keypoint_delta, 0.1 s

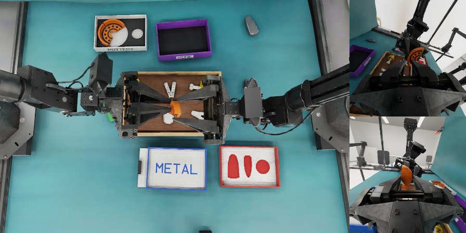R 6 525 122, -98 -18 -2, 0 -7 100, 36. L -24 536 135, 99 17 2, 8 -34 -94, 17. Camera 673, 0 98 20, 100 0 0

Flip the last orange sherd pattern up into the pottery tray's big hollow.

R500500500500498536500503465 L506500500500498498499502506
